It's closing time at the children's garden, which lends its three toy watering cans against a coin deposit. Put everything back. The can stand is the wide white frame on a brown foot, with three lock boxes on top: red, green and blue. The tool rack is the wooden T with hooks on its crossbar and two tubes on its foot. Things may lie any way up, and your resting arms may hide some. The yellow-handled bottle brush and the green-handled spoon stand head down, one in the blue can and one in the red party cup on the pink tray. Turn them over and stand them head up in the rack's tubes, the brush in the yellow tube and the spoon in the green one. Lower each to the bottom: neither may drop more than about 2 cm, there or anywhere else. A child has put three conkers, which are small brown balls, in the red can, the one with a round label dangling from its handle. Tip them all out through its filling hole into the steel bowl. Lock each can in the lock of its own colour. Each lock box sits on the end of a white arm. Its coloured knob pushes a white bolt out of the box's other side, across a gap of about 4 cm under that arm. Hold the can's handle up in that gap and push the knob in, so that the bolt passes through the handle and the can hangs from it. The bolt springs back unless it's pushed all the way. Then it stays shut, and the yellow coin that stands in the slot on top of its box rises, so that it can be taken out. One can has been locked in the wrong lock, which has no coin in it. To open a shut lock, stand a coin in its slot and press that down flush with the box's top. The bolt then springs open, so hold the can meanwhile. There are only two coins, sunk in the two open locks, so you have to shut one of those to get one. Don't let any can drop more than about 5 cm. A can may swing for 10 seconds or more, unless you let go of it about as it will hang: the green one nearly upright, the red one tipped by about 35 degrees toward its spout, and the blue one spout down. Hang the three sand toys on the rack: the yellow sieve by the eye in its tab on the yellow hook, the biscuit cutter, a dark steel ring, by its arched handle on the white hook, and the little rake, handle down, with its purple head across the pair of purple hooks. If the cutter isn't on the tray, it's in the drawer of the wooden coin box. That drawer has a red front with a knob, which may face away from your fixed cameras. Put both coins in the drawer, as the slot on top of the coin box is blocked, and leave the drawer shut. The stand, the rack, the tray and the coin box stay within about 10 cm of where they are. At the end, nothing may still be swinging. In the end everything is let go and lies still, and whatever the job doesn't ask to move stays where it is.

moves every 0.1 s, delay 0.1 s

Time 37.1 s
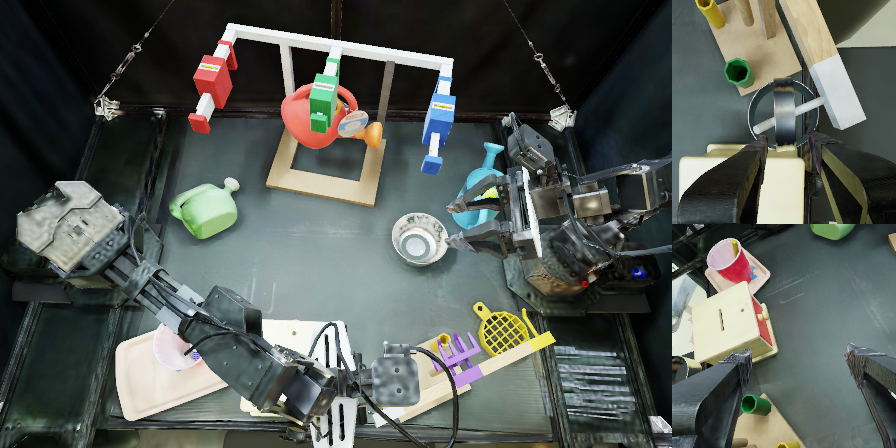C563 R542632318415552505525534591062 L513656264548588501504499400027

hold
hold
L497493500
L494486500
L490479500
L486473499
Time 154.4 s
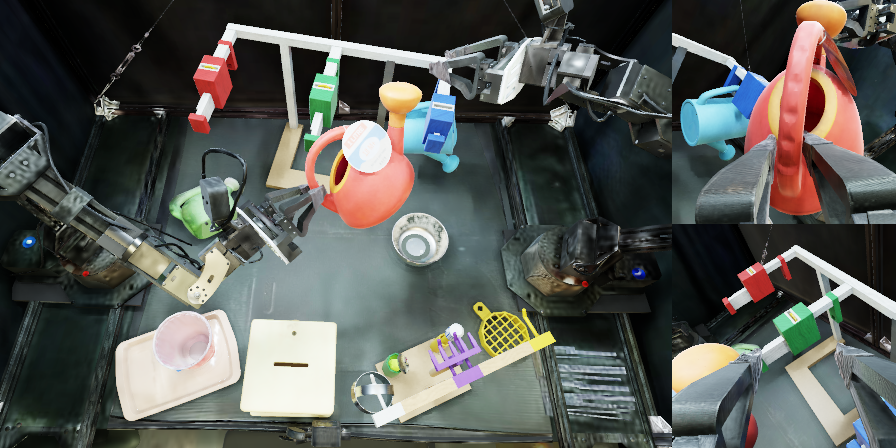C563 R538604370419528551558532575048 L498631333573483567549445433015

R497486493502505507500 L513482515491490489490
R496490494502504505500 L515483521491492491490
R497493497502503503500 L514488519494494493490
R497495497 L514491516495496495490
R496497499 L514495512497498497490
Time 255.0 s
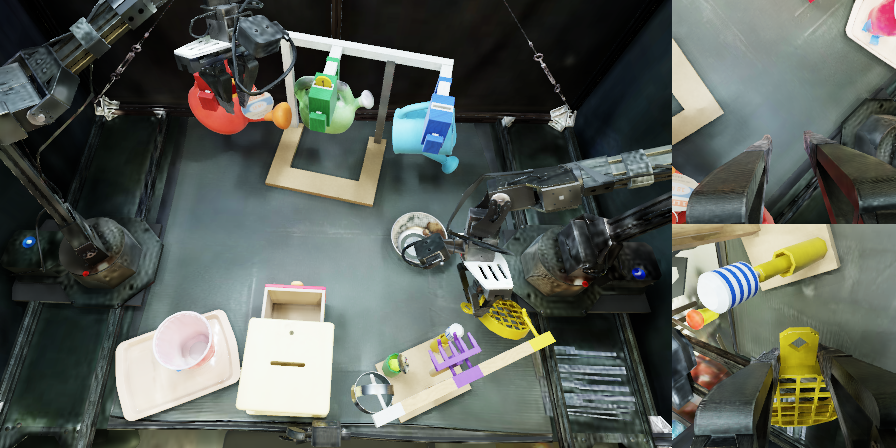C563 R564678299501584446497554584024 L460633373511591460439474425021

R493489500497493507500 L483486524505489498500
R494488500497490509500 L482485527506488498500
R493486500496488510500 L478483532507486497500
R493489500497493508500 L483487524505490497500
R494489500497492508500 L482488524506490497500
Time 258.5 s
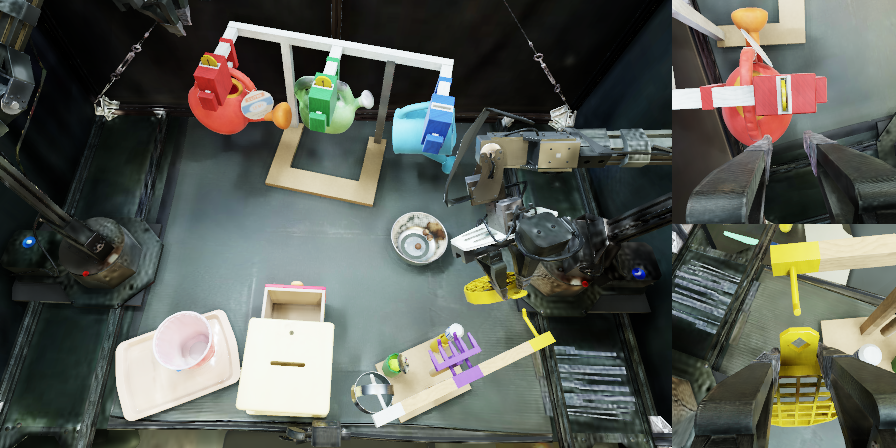C563 R571651297530567431407505464024 L439620403534594493478500402021

R500494494498497504500
R499495495498498503500
R499495496498498502500
R499495496
R499495496
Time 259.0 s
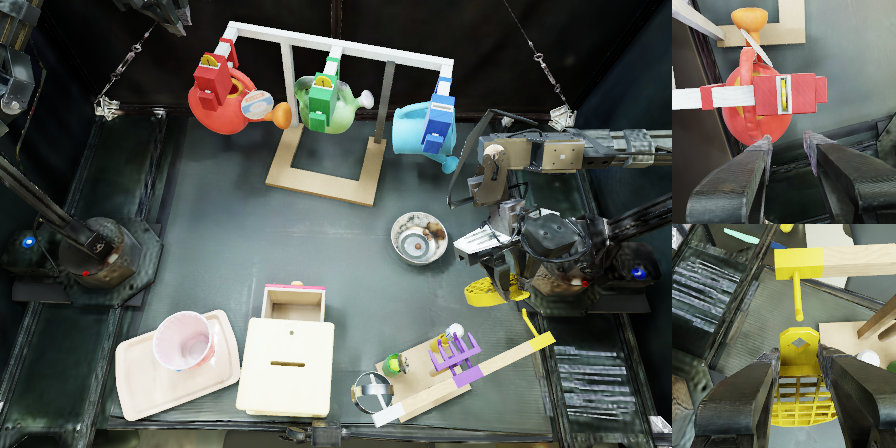C563 R571650296530567432408502462024 L439620403534594493478500402021

R499495497
R499498498
hold
hold
hold
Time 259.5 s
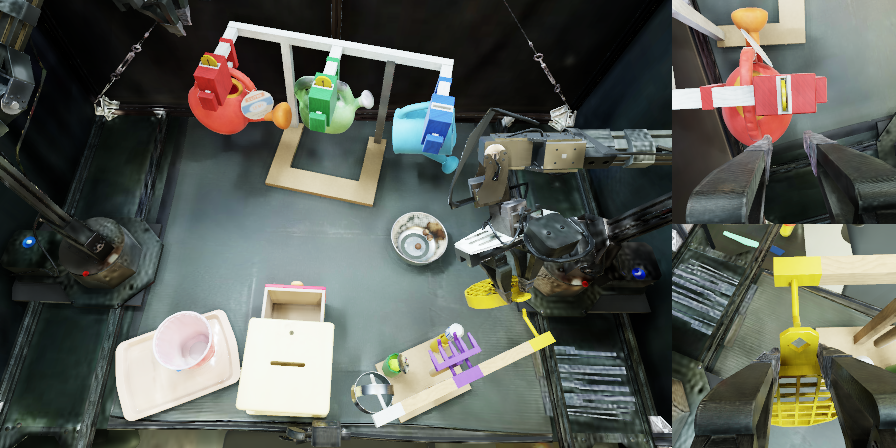C563 R571649295530566431408500460024 L439620403534594493478500402021

hold
R501502498
R502503496
R502505495
R504506495
R505507495
R505507495500502499500
R505505496
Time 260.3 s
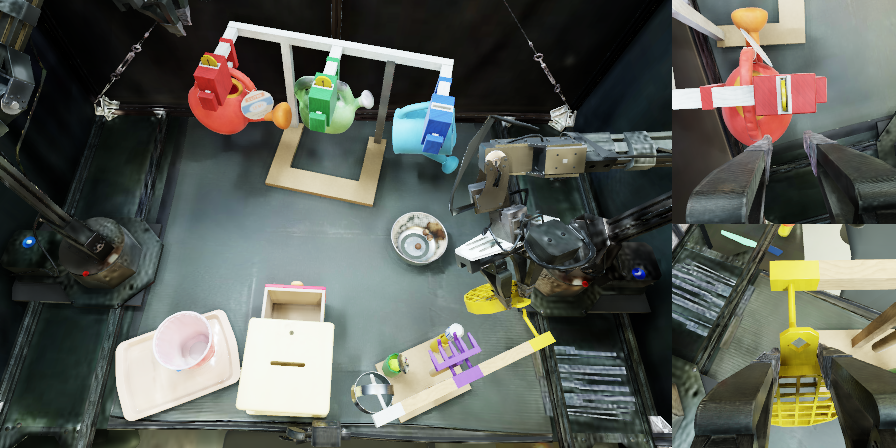C563 R571651293529567431408499460024 L439620403534594493478500402021

R503504498
R503503500
R503503500
R503503500
R503503500
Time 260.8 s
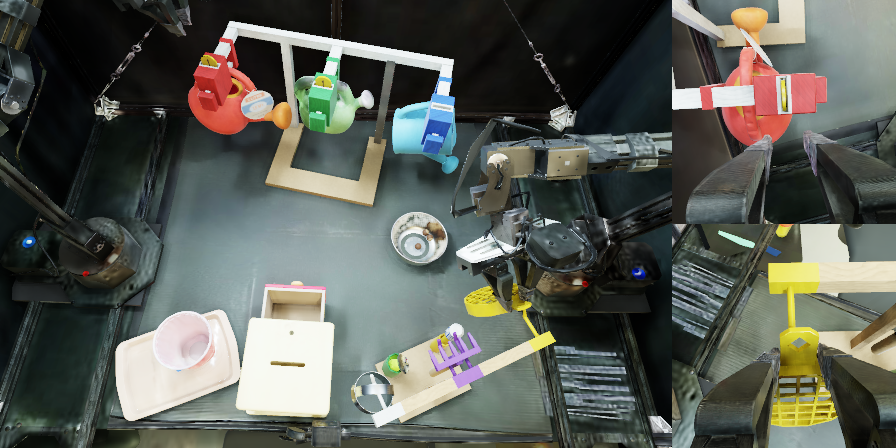C563 R572651293528566431408498461024 L439620403534594493478500402021

R503502500
hold
hold
hold
hold
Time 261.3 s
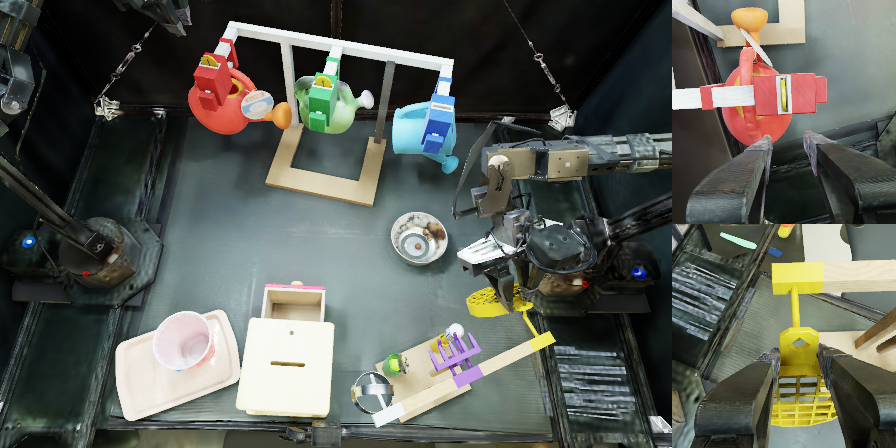C563 R572652293529566431408500461024 L439620403534594493478500402021

hold
R500501499
R500502499
R500502498
R501502497
R502502497
R502502497
R502502497
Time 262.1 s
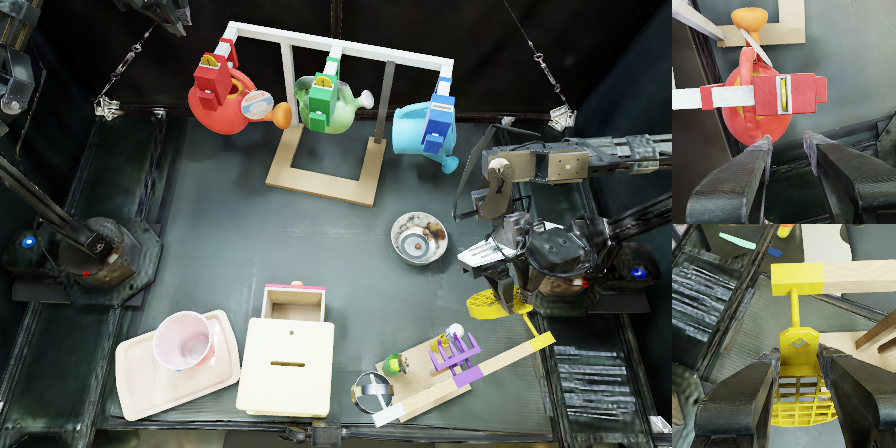C563 R573653292529566431408500462024 L439620403534594493478500402021

R502503497
R501502498
R501502497
R501502497
R502502497
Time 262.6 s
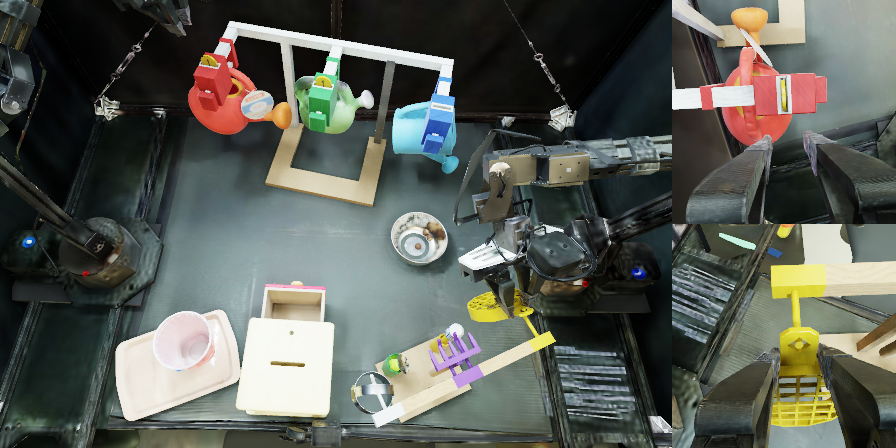C563 R573654291529566431408500462024 L439620403534594493478500402021

R501502497
R501502497
R501502497
R502502497
R501502499
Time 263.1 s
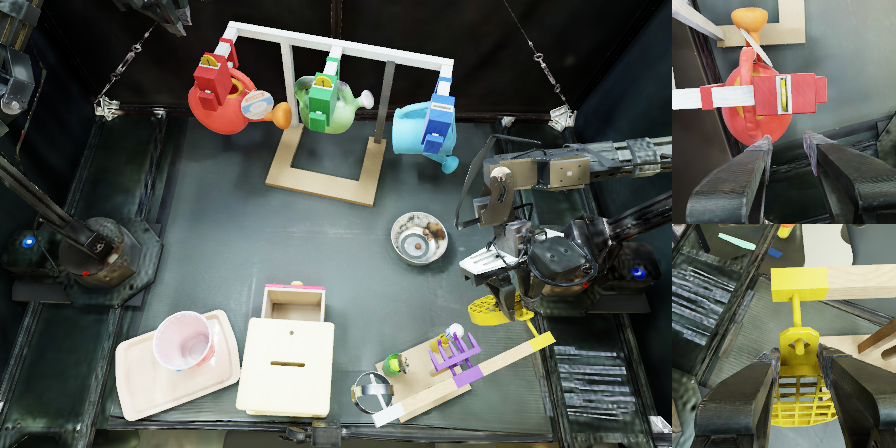C563 R574654290529566431408500462024 L439620403534594493478500402021

R501501499
hold
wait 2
L504510499499500501500
L507520499
L509524498498500501500
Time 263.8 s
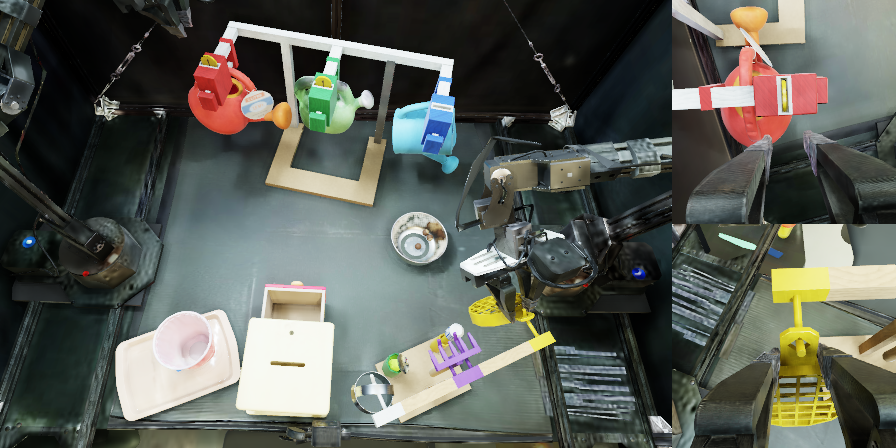C563 R574655290529566431408500462024 L439622404533594492479499402021

L509521497
L507516497
L506513497
L506511498
L505509498
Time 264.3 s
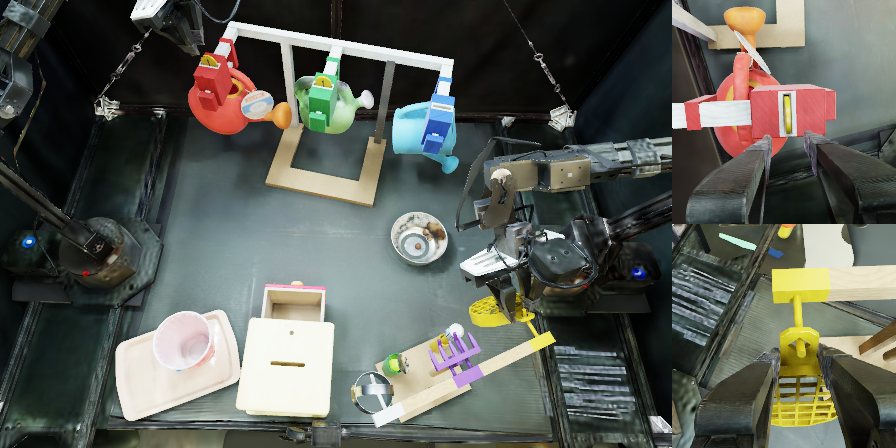C563 R574655289529566431408500461024 L442631403533594491480497402021

L504508497
L503506498
L503505498
L504506497
L504506497
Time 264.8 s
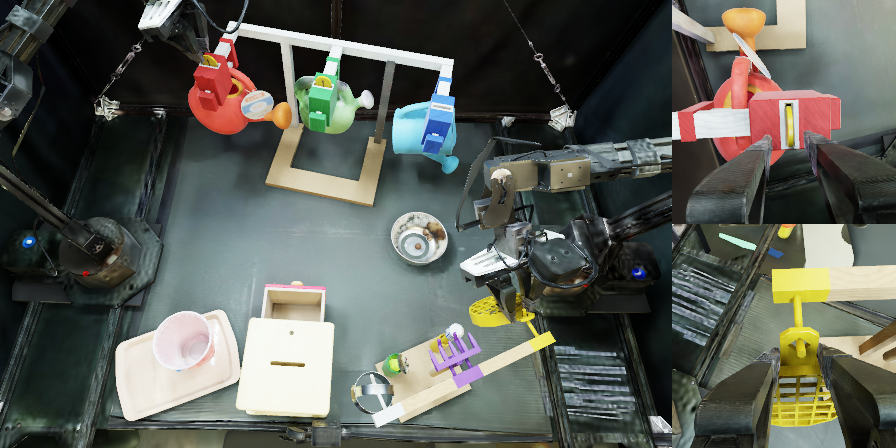C563 R574655289529566431408500461024 L443634403533594491480497402021

L503504498
L502501498
hold
hold
L501500499500501500494
L501500499500501500494
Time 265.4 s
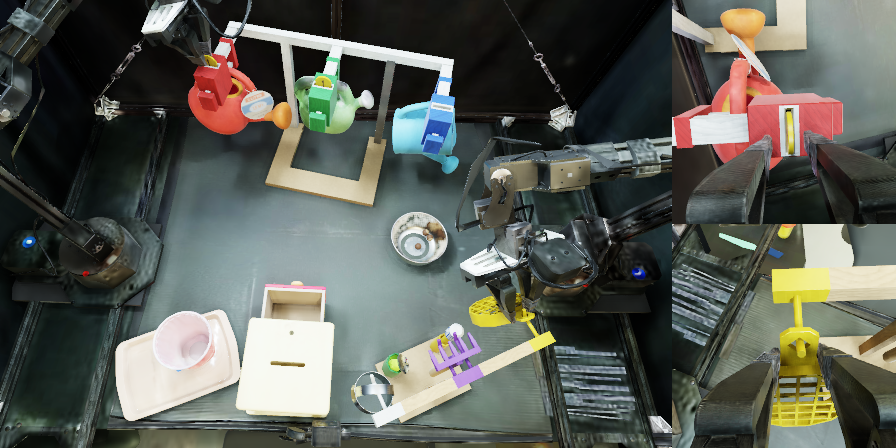C563 R574655289529566431408500461024 L444636403533594491479497402020

L501499499500501500490
L501500499500501500491
L501499499500501500493
L501500500500500500495
hold
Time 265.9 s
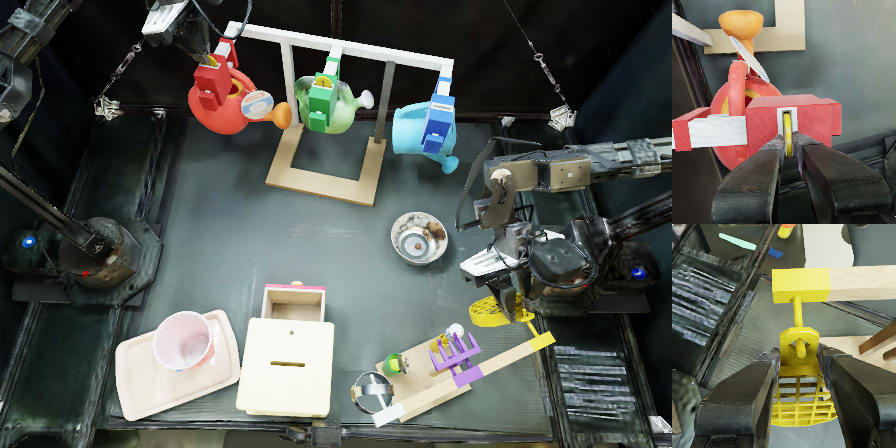C563 R574655289529566431408500461024 L444636402533594490478497402004

hold
hold
hold
L500500501500500500504
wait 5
R500500500500500500516 L500494501
R500499500500500500516 L500488500
R497494505500500500511 L500483501
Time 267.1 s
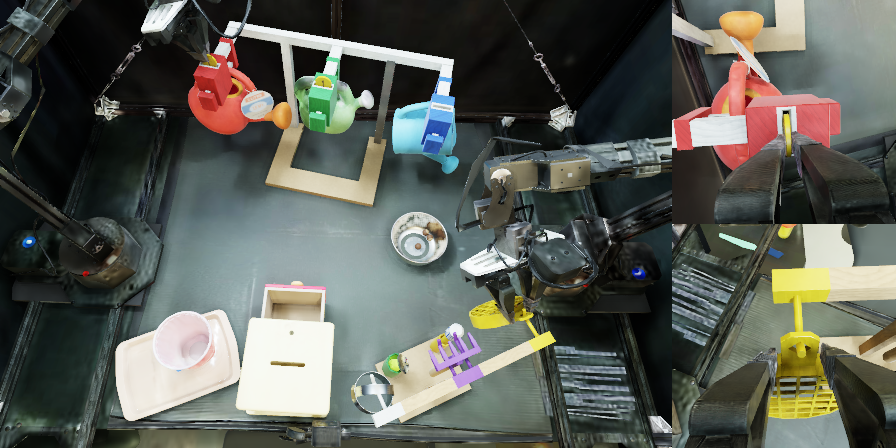C563 R574655289529566431408500461032 L444634402533594491478498402003

R495489511 L501482501
R491483517 L509486489498505501500
R489481522 L518490477498510501500
R490485517 L518496478498510501500
R489486517501502501500 L519501475498511502500
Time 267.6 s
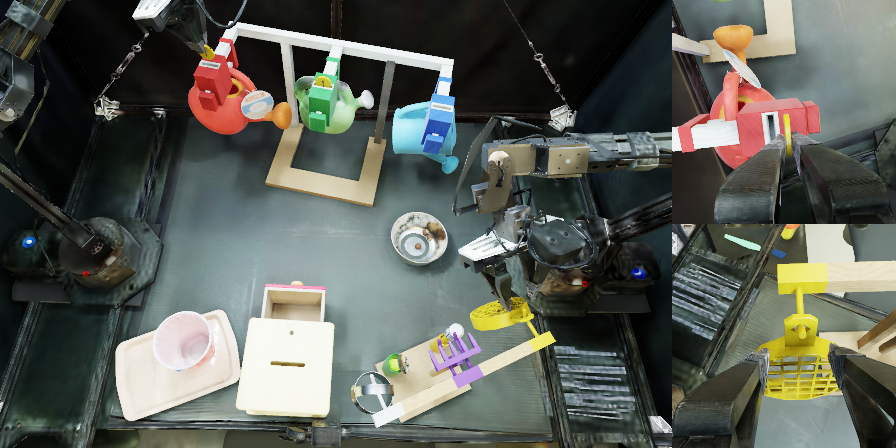C563 R573650294530566431408500461038 L447627397531594488471498404003

R487485518501504501500 L519504472498512503500
R486484520501505501500 L521505470498513503500
R482485522502509501500 L521509468499515503500
R478485523503513500500 L520512468499516503500
R478486523504515500500 L518514469499514503500
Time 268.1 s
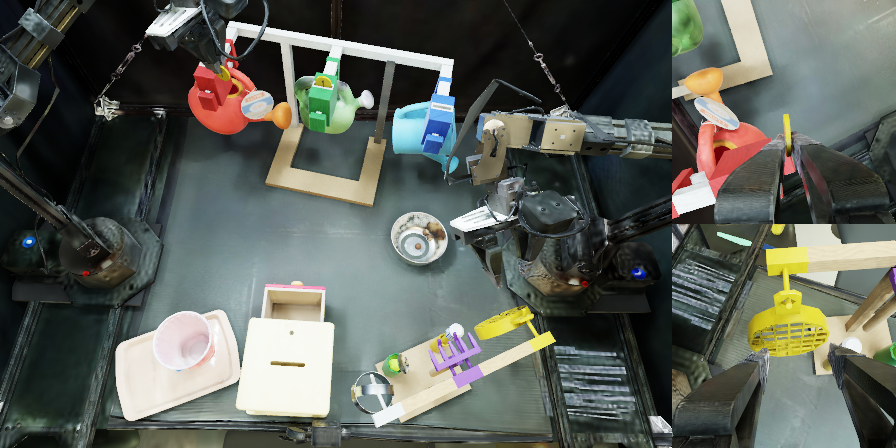C563 R568645300526566430406500465038 L454627386527595483456496410003

R478487523504516500500 L518517468500514503500
R479488523504517500500 L517519467500515503500
R479488522504516500500 L516518467501514503500
R479488522503516500500 L515517467501514502500
R480488522503516501500 L515518466501515502500
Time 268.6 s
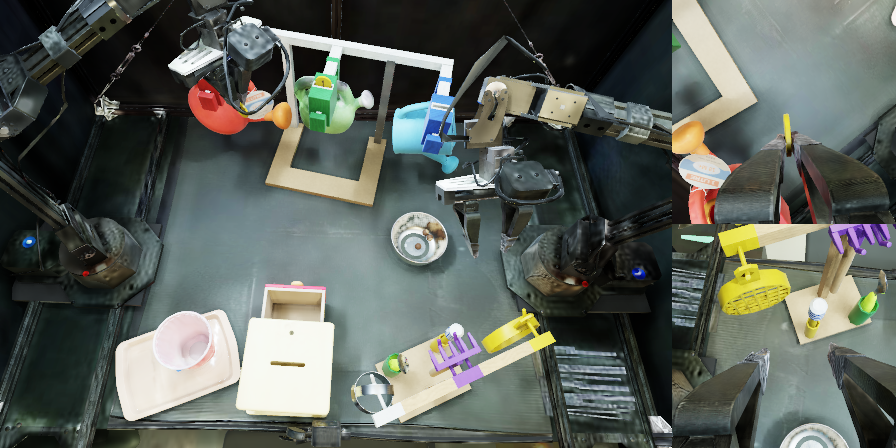C563 R559640310510570429401503489038 L463634371517596478435494424003

R480488521503517501500 L514519467501515502500
R480488521503517501494 L513520466501514502500
R481488521503516501494 L513522466501514502500
R481487522503516501489 L513524466501514502500
R481488523503517500489 L512526467501514502500
